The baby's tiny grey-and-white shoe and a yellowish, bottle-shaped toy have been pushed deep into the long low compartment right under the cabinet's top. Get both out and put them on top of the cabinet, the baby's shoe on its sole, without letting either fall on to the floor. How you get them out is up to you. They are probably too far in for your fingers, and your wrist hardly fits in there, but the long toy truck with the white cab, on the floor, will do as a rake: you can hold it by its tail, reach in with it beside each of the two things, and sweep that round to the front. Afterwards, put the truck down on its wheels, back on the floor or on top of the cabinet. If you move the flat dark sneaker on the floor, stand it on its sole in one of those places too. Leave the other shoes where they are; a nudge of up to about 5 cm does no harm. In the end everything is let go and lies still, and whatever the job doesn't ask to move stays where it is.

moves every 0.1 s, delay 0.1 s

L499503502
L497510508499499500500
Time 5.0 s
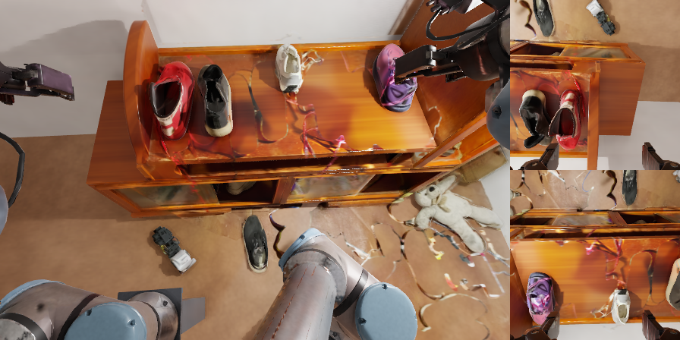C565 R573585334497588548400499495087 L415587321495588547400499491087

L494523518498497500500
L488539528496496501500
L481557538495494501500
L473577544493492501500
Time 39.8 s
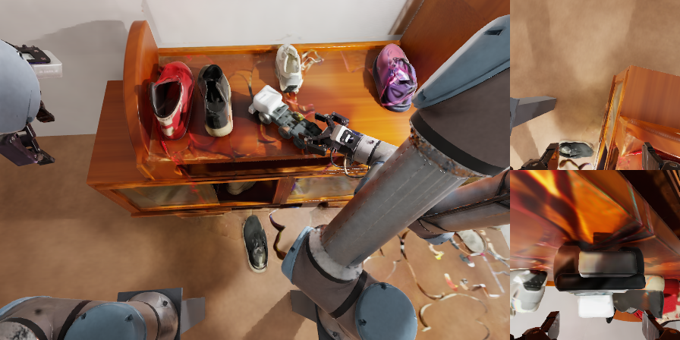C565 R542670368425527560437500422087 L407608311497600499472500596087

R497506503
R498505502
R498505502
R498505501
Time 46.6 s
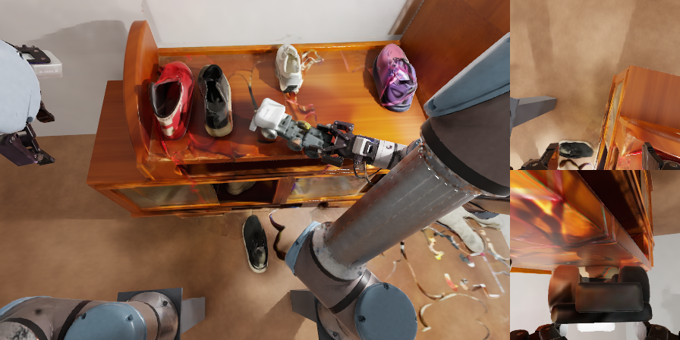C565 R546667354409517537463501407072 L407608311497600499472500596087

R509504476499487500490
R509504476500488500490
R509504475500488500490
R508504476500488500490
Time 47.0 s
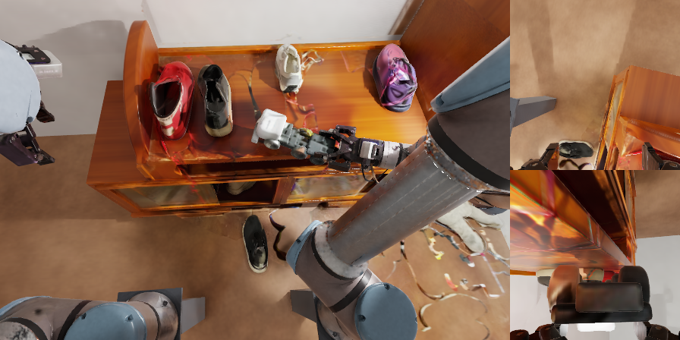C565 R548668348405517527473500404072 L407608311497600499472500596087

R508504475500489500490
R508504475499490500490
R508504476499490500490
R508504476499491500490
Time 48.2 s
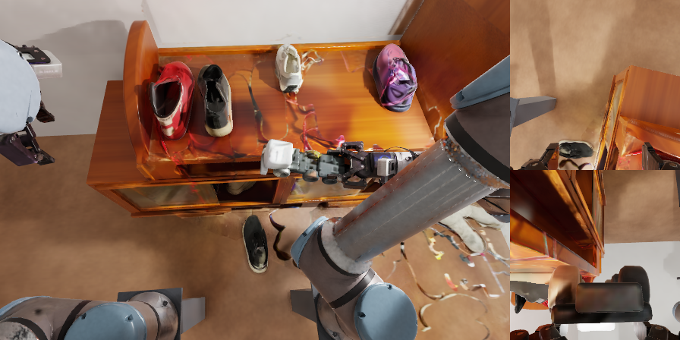C565 R555671332402519510490500400072 L407608311497600499472500596087

R507511480499501498490
R507514482
R508516484500502498490
R508518487
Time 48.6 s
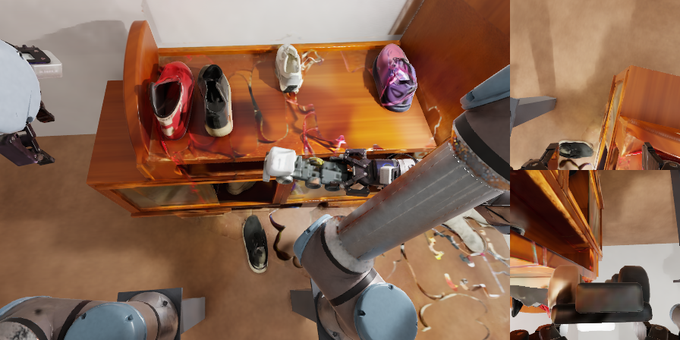C565 R557673327403521510490500401072 L407608311497600499472500596087

R507520488
R507521490500502499490
R507522491
R507522492499502499490
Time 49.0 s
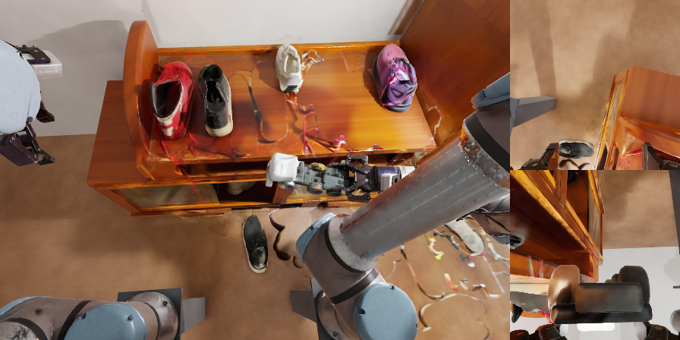C565 R559678325403522512488500401072 L407608311497600499472500596087

R507522492
R506522493499502499490
R506523494
R506523495
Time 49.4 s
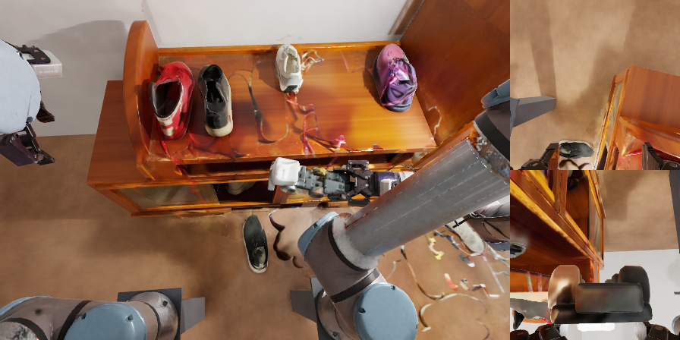C565 R561683323404523514486500401072 L407608311497600499472500596087

R506523495500502500490
R506523496
R506523496500502500490
R506523496
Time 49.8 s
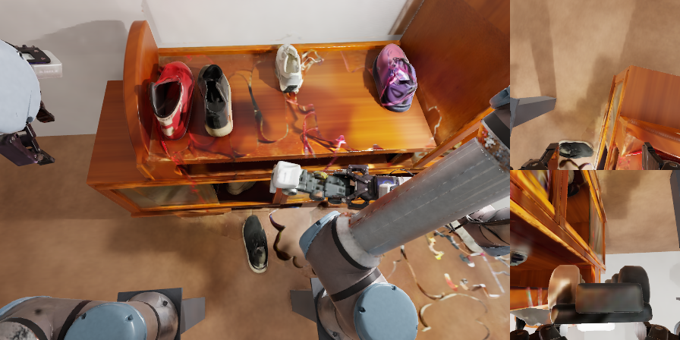C565 R563688323404524515484500401072 L407608311497600499472500596087

R506523497499502500490
R505523497
R505523497499502499490
R505522498
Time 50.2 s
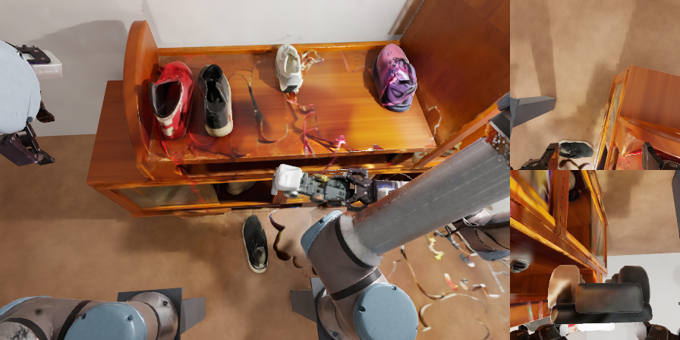C565 R565693322404524517483500401072 L407608311497600499472500596087

R505521498
R504518498
R504517498
R504515499
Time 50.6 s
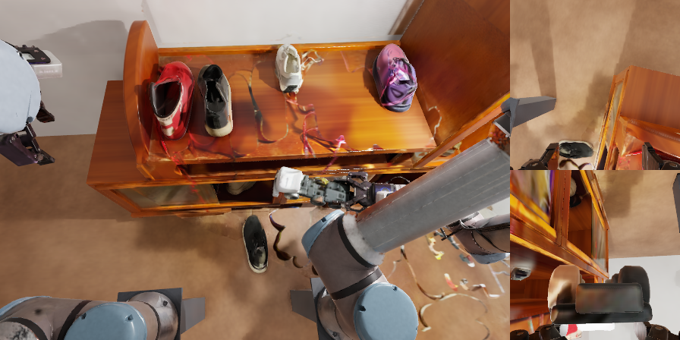C565 R566699322405525518482500402072 L407608311497600499472500596087

R503514499500501500490
R503512499
R502511499
R502510499
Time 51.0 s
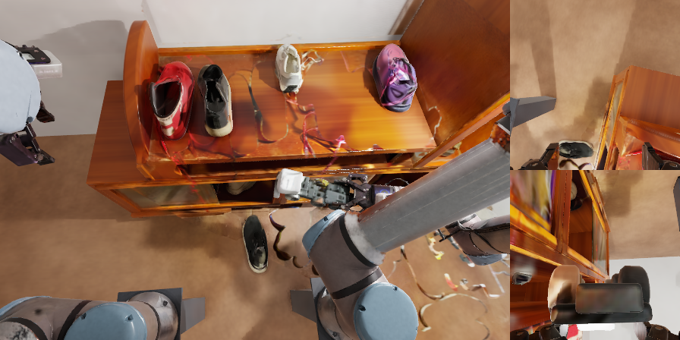C565 R567702322405526518481500402072 L407608311497600499472500596087

R501509499
R501508499
R501507499
R501507499
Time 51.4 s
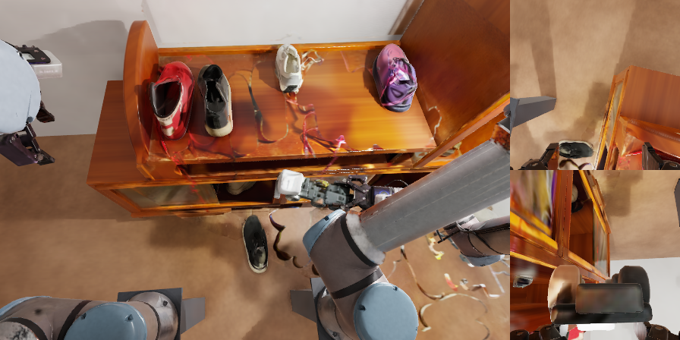C565 R568704322405526519480500402072 L407608311497600499472500596087

R501506499
R501506499
R500505499500501500490
R500505499
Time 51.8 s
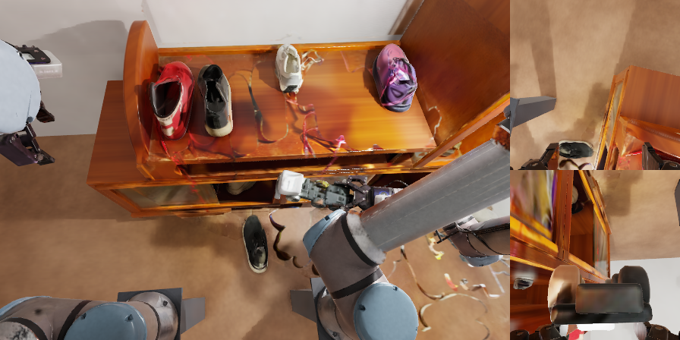C565 R568706322405526519480500402072 L407608311497600499472500596087

R500504499
R499504499
R499504499
R499504499
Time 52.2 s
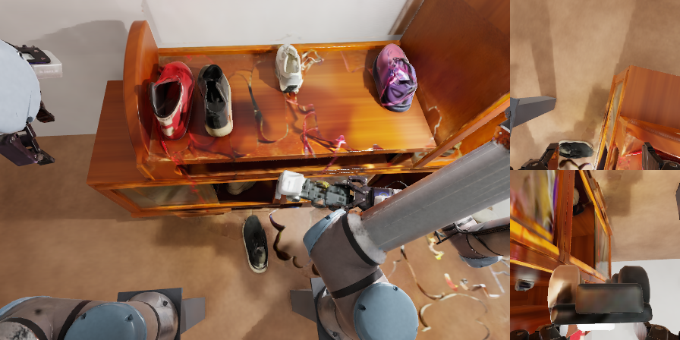C565 R569707322406526520480501402072 L407608311497600499472500596087

R499504499
R500504499
R500504499
R500504499
